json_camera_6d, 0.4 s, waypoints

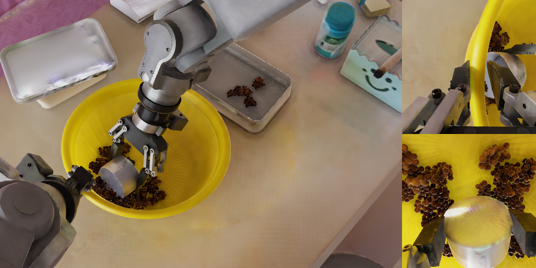R -137 76 847, -39 73 56, 72 62 -32, 64. L -192 84 785, 1 -5 100, 63 -78 -4, 20. Camera 853, 0 -47 -88
{"right": {"position": [-0.137, 0.076, 0.847], "rotation": [0.581, -0.275, 0.766, 0.716, 0.620, -0.321], "gripper": 0.064}, "left": {"position": [-0.192, 0.084, 0.785], "rotation": [-0.778, -0.628, -0.025, 0.629, -0.776, -0.041], "gripper": 0.020}}

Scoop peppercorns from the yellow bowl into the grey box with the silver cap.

{"right": {"position": [-0.137, 0.068, 0.823], "rotation": [0.486, -0.109, 0.867, 0.721, 0.611, -0.327], "gripper": 0.023}, "left": {"position": [-0.177, 0.058, 0.765], "rotation": [-0.737, -0.676, -0.019, 0.672, -0.735, 0.085], "gripper": 0.000}}
